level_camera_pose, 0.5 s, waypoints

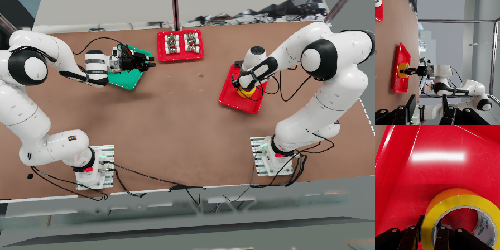R 336 1097 663, 0 100 0, 100 0 4, 23. L -197 864 693, 100 1 6, 1 -100 0, 46. Camera 1128, -1 94 35, 100 1 0
R584774416500600500600500504023 L451716423600501506501400500046

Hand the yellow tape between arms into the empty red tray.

R583775417500600500600500506000 L451716423600500506500400500046
